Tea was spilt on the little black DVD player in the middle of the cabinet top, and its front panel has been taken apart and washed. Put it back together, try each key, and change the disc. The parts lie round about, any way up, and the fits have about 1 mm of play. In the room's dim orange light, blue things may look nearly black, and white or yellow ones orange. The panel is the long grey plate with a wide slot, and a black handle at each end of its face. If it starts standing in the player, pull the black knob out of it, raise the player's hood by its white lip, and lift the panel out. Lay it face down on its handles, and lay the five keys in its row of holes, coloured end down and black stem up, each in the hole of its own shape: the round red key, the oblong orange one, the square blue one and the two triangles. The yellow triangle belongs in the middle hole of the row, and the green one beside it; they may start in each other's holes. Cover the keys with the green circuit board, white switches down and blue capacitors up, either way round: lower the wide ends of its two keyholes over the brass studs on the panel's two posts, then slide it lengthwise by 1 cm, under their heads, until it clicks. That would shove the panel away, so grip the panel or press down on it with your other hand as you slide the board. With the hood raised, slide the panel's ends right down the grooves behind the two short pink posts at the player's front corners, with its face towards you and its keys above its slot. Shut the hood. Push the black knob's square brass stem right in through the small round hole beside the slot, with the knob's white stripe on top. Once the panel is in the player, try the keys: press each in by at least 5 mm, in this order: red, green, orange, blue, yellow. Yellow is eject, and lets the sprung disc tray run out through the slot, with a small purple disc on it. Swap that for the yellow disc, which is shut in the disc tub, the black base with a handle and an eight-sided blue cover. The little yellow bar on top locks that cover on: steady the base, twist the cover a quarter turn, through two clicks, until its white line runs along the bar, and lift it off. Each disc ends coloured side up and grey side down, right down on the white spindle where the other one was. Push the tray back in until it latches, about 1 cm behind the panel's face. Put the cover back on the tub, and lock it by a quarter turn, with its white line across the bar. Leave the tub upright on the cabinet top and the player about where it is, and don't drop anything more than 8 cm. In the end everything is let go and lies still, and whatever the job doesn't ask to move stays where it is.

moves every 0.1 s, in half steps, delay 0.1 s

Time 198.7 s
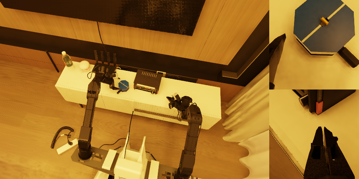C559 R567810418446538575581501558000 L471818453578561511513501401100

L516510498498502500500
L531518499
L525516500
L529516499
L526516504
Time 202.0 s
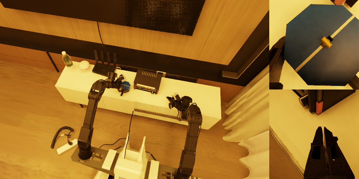C559 R567810418446538575581501558000 L483823450563570534550498413089

L514492480501466504490
L516490482500468502490
L514492482502468501490
L515492484504466501490
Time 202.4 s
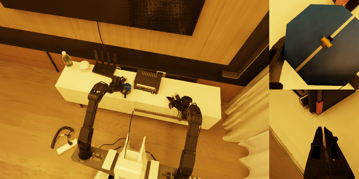C559 R567810418446538575581501558000 L485823447550572548570499429089

L514492482504466499490
L517492484504466499490
L515492484504466499490
L517494484506468499490
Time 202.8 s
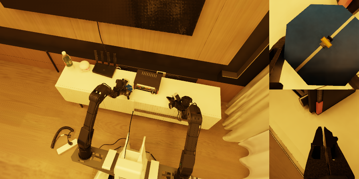C559 R567810418446538575581501558000 L487823443534572560586501450089

L517494484508468498490
L517496484508466498490
L516498482508466498490
L517498484507468496490
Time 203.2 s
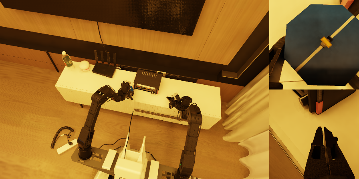C559 R567810418446538575581501558000 L489823440515569571597502476089

L517496486509468496490
L515496486510466498490
R469508501500496500532 L515500486509470496490
R441514502500492500532 L517502492511476495490
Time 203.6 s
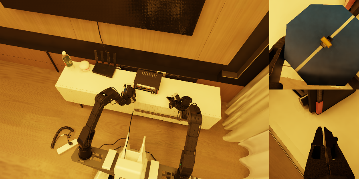C559 R567810418446538575581501558004 L491824437501566575600502497089

R431514502500490502523 L511502495509480496490
R430522500499490502505 L504508501505490497490
R428524499500490500500 L499510506
R432522498500492500500 L494512508502498501490
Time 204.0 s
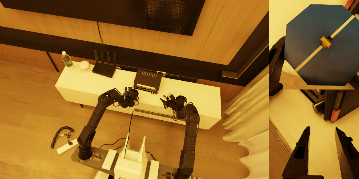C559 R555812419442537572578501563031 L492825435494562578600500508089

R430524498498492500500 L495508505500498502514
R428526499498490500500 L497506503499500502513
R432524498499490502500 L497506503499500502511
R431526496498490500500 L495500503487500499500
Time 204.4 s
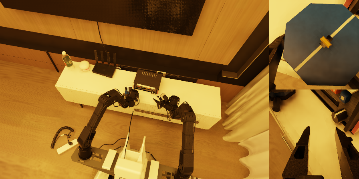C559 R543815419438537569575500567031 L493826436494562579600499508099

R427526497500490500500 L495496503477500497500
R431524496498490500500 L494488510477500497500
R429526496498490500500 L497486511477498497500
R432526498500492500500 L496494507475498500500
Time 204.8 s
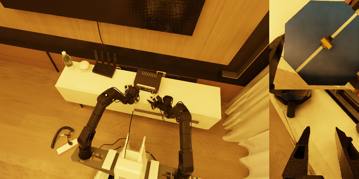C559 R530819419434537566571501571031 L493826435495573568600499508100

R433524496500492502500 L496496507477500499500
R457520494498494500500 L498498507487500499500
R467516498 L495500505496498501460
R469514499500496500500 L496502501499498502460
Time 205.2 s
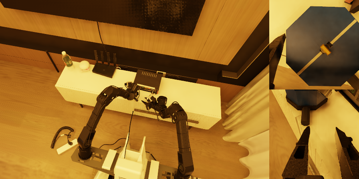C559 R520822419431536563568501574031 L493825436496581559600499508094

R467510498 L496502501499500502460
R470514497 L498502500499500502460
R477512497498496500500 L496504501500500500460
R481510498 L498502500
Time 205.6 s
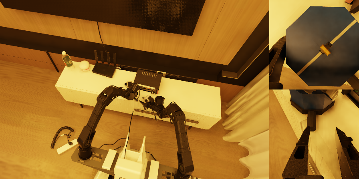C559 R515823419430536562566501575031 L493825436496581559600499509089

R483510498
R481510496500496500500
R481510496
R487510497
